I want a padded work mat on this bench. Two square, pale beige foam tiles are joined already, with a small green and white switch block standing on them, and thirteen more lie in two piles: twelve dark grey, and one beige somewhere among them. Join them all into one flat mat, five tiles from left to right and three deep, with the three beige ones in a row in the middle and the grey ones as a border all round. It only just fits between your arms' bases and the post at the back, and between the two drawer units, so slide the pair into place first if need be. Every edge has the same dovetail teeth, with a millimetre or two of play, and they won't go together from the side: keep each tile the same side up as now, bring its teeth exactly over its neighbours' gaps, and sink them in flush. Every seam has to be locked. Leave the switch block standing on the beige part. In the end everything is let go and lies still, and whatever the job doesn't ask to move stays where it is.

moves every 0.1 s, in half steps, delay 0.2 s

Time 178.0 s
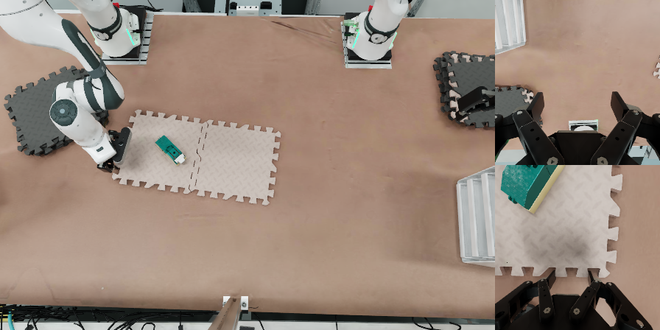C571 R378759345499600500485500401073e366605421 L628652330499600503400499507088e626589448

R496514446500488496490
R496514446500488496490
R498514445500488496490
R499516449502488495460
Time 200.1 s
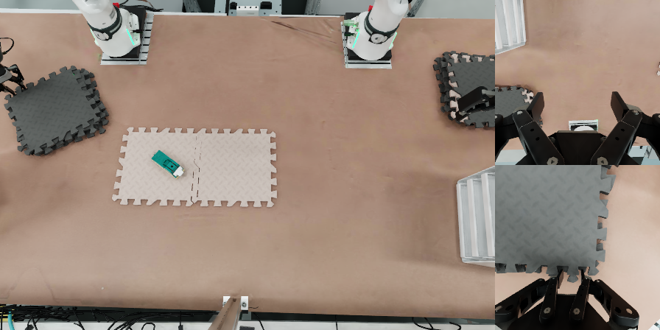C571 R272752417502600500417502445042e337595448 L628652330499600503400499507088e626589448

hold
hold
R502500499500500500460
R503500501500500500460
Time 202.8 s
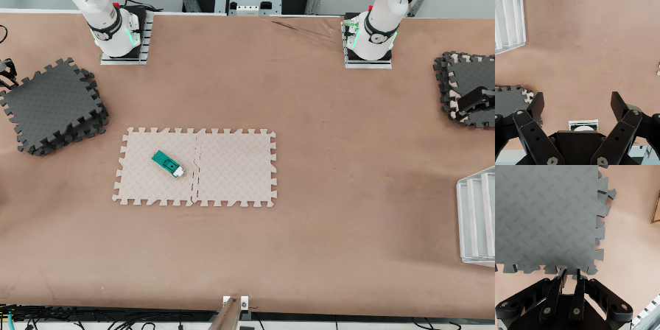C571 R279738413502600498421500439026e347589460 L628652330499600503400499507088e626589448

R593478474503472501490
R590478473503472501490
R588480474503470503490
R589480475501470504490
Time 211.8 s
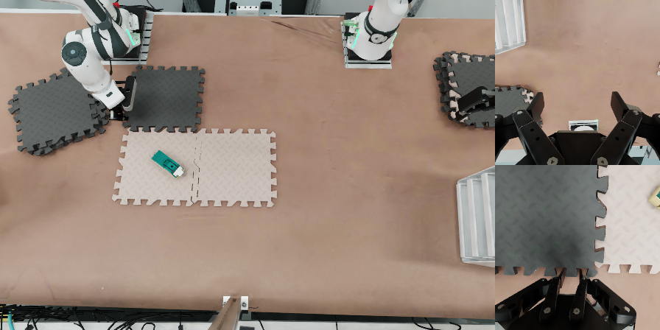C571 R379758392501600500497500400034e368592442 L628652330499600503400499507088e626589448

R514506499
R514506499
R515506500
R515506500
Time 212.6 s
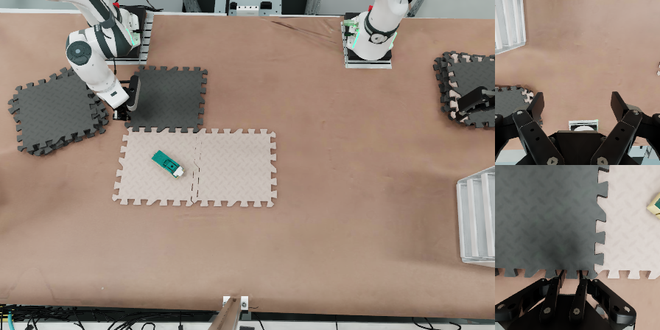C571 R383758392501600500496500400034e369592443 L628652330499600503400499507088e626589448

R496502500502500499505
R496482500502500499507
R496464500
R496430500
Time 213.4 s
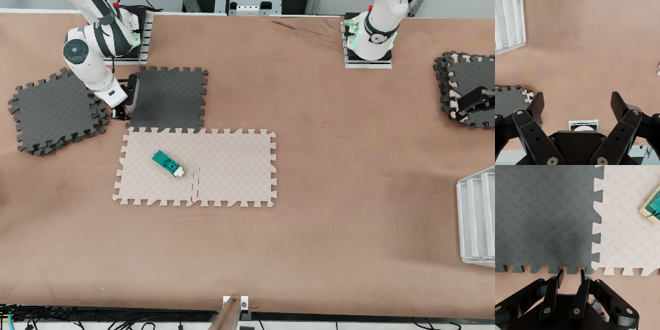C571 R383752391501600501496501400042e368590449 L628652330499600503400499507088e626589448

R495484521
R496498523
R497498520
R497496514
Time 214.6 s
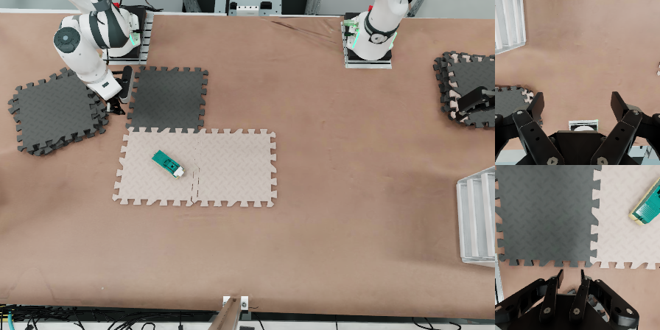C571 R382745392501600500496500400042e368587462 L628652330499600503400499507088e626589448

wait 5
Re500500496
R501502497500504500500e500500496
R499502498500508500500e499500496
R499500496500512500500e499500496
R496500495500518500500e499500496
R494498496501524502500e497500499
R491496493499528503500e496500500
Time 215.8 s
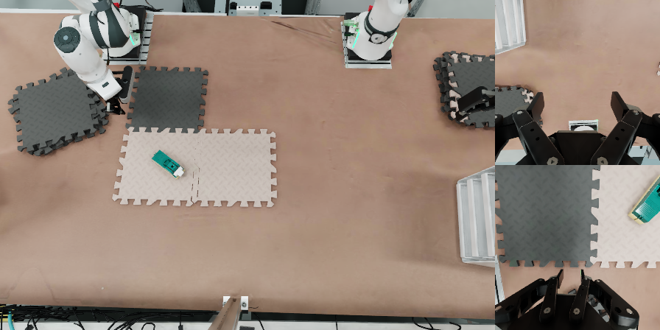C571 R382745392501600500494501400042e368587462 L628652330499600503400499507088e626589448

R488494492499532503500e496500501
R486492491500534504500e495500504
R483490490500538504500e493498505
R480488488498542505500e492498507
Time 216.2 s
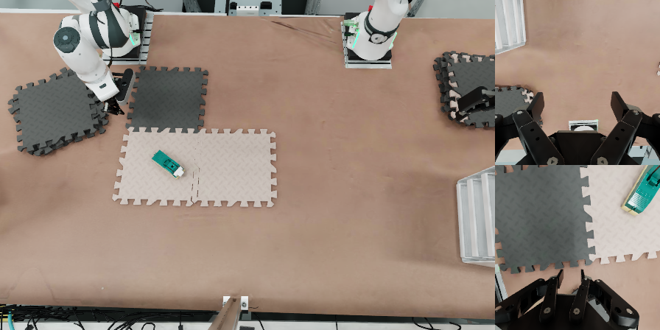C571 R382745392501600500480501402042e368587462 L628652330499600503400499507088e626589448

R478486487498544507500e491498510
R479484485497546508500e492498512
R479480485497548508500e491498516
R479478485497550508500e490498519
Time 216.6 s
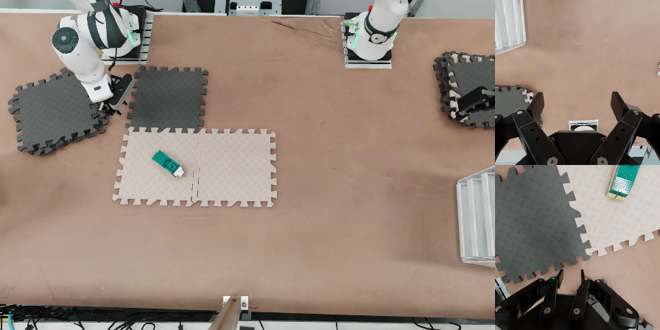C571 R380745391500600500459500409042e368587462 L628652330499600503400499507088e626589448

R476476484497554508500e491498521
R476476484495556509500e489498522
R476476482495558509500e489498522
R474476482495560509500e488498520
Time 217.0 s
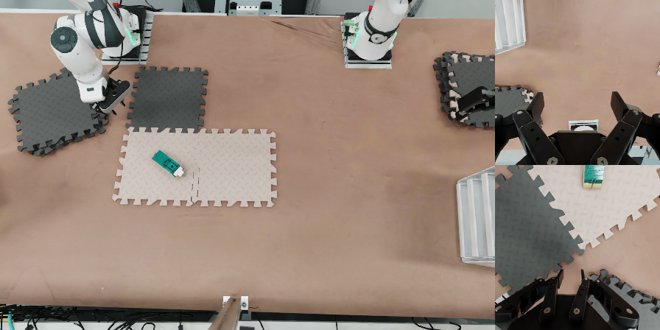C571 R378744391498600499436498423042e367587463 L628652330499600503400499507088e626589448

R472476483495560509500e488498520
R471474481492562507500e489498522
R469474482490562508500e489498522
R469474482491564510500e487498522
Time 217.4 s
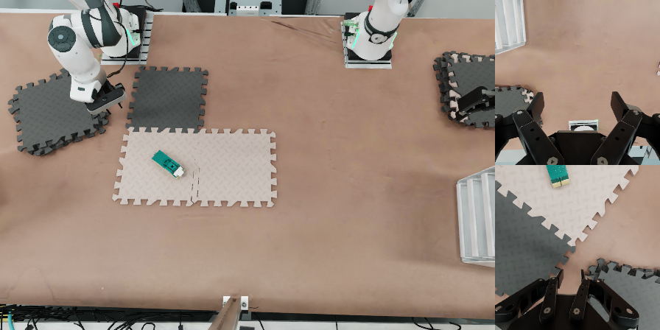C571 R375742390496600499415495447042e366587464 L628652330499600503400499507088e626589448

R468474485491564510500e487498522
R468474485490566508500e487498522
R467474483488566509500e487498522
R466474484488564509500e487498520
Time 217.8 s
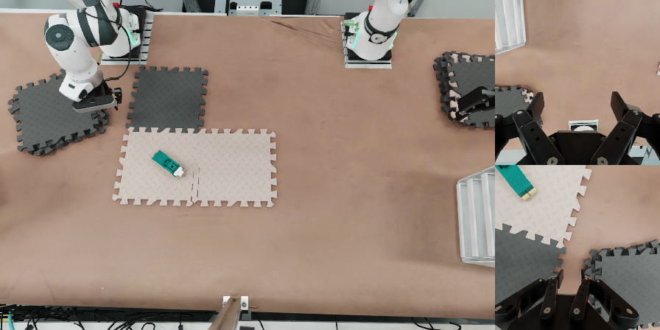C571 R372740389492600497403492478042e365587466 L628652330499600503400499507088e626589448

R464474484488564509500e487498520
R466474484488564509500e487498520
R465474482487564510500e487498520
R465474482487562510500e488500520
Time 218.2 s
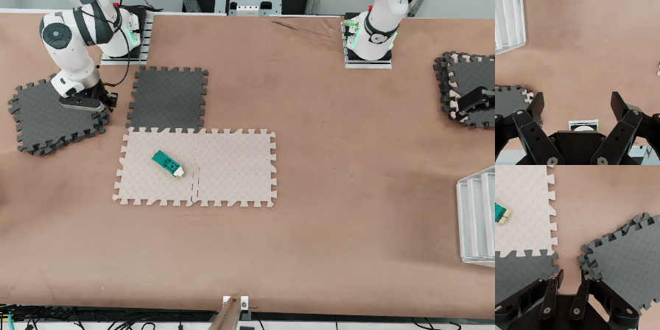C571 R368738388489599496401489512042e364586467 L628652330499600503400499507088e626589448

R465474482486560508500e488500520
R464474484486558508500e487500520
R464474484486558508500e487500520
R464474484484556508500e487500520
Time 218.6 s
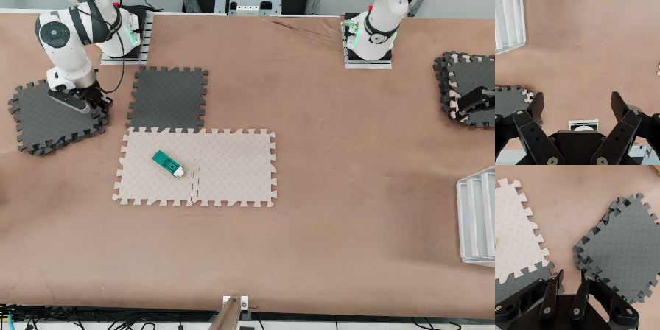C571 R365737387485599495411489544042e363586469 L628652330499600503400499507088e626589448

R464474484484554508500e487500520
R466474485484550508500e488500520
R466474485486548508500e488500518
R466474485486546508500e488500518
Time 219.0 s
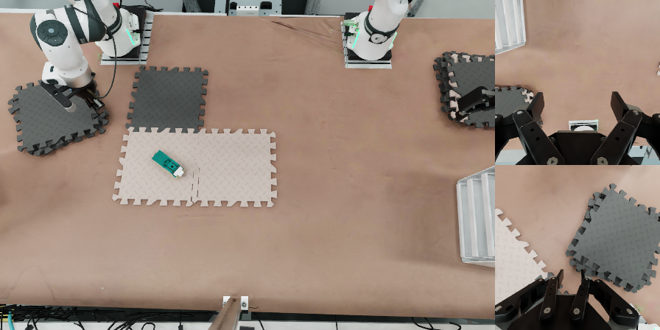C571 R361735386482598494428491569042e362586470 L628652330499600503400499507088e626589448

R468476485486542508500e489500515
R468476485486540508500e489500515
R471478486488536507500e490500513
R471480488488532509500e490500513
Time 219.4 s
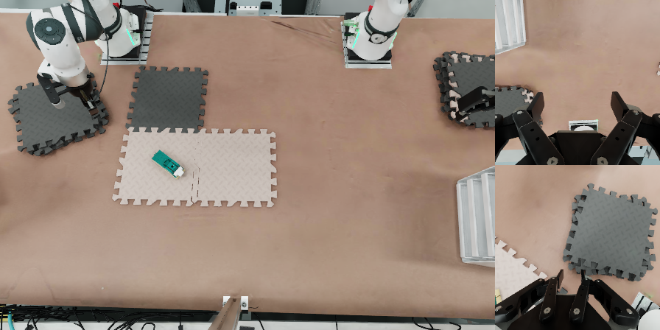C571 R359734386480598493446495584042e361586472 L628652330499600503400499507088e626589448

R473480487490526508500e490500513
R475480486490522508500e489500511
R477480485491518506500e489500511
R480482487492514507500e491500510
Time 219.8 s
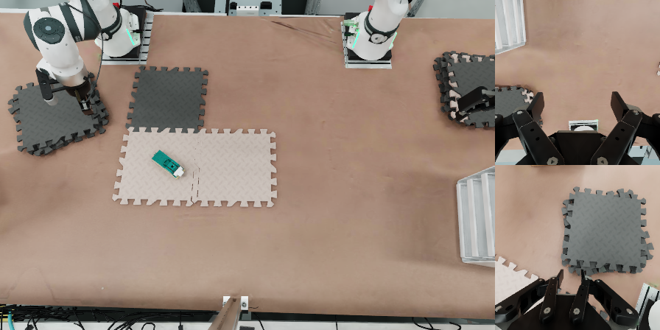C571 R357733385477597493461498592042e361586472 L628652330499600503400499507088e626589448

R480482488494510507500e493500509
R483484490494506507500e493500509
R485484489496502506500
R485484489496502506500
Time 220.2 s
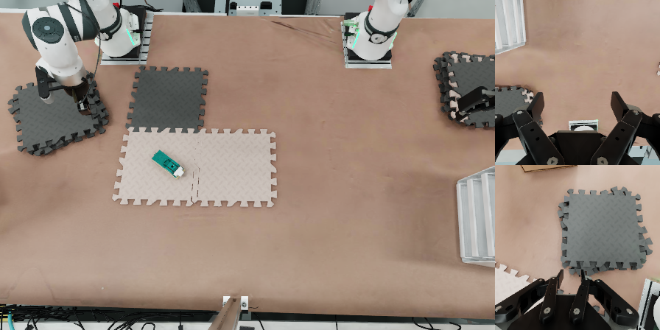C571 R356732385477597493468499595042e360586473 L628652330499600503400499507088e626589448

R485486489496500506500
R487486490496500506500
R491490493
R497496497
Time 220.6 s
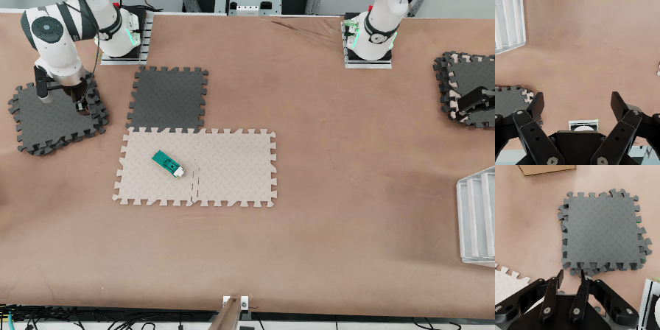C571 R355731384475597492469500595042e360586473 L628652330499600503400499507088e626589448

hold
hold
hold
hold
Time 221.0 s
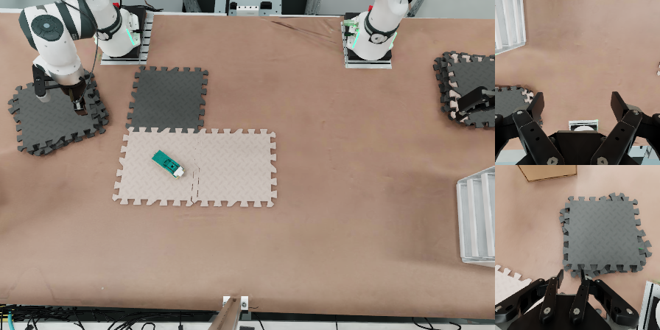C571 R354730383474596491469501595042e359586474 L628652330499600503400499507088e626589448

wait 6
R498522501
R498542501
R500566500
R500584500
R500574500
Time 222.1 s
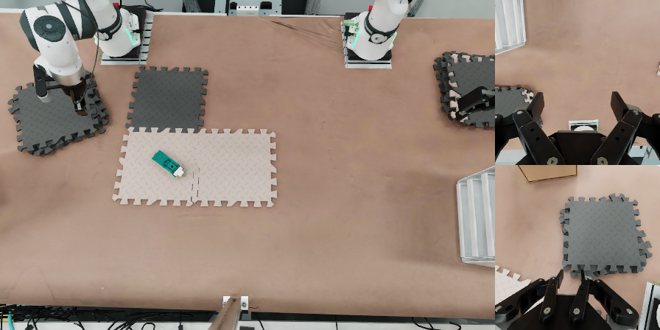C571 R354731384473596490468501595042e360586472 L628652330499600503400499507088e626589448

R500572500
R500562494
R499554487
R499540487
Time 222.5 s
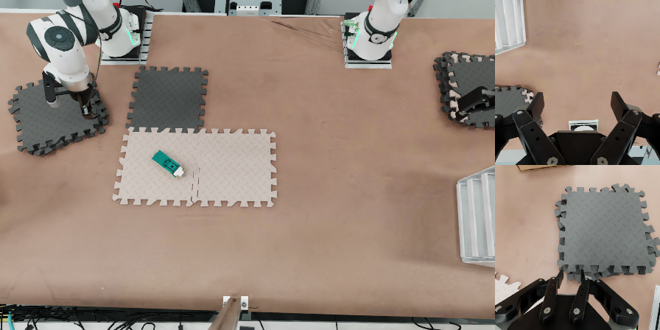C571 R354741385473596491469500595042e361587462 L628652330499600503400499507088e626589448

R501536487
R501534487
R501528487
R502528488
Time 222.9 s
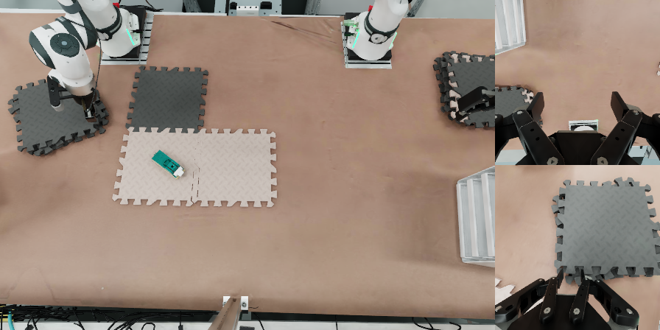C571 R353746385473596491469500595042e361588454 L628652330499600503400499507088e626589448

R502526488
R503524490
R501522491
R501520491
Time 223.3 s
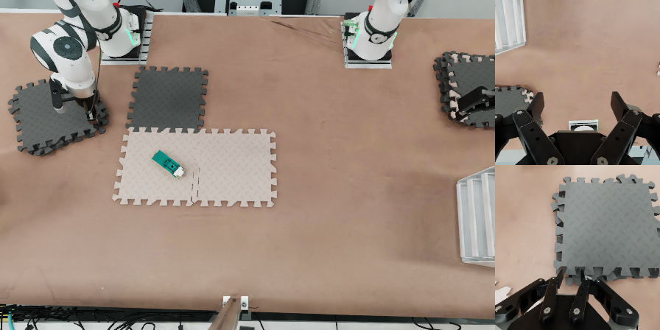C571 R353749385472596491469500595042e362589450 L628652330499600503400499507088e626589448

R501520491
R501518491
R501518491
R501516491
